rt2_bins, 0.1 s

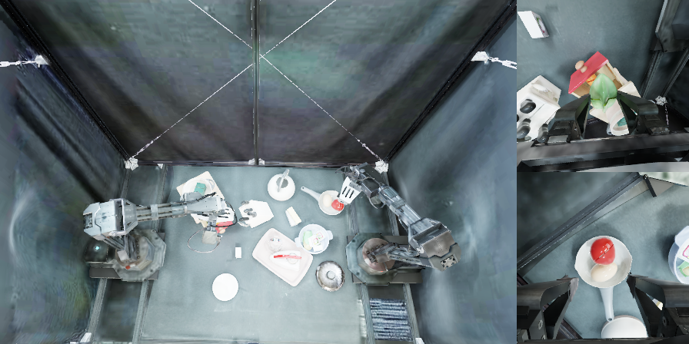R 224 -351 149, -2 -1 -100, -83 55 1, 55. L 129 170 142, 11 22 -97, 2 97 22, 43. Camera -228 -13 1246, 45 0 -89, 1 -100 0

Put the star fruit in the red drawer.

0 128 128 128 128 128 128 23 131 130 120 128 128 129 145
